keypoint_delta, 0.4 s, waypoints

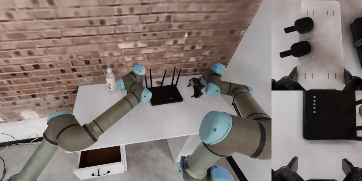R 429 735 767, -20 92 34, -15 -37 92, 88. L 6 766 746, -3 98 21, 100 3 -2, 85. Camera 817, 0 69 73, 100 0 0

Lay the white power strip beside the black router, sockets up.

R500500500499498504501502496 L504514479458496518540503496
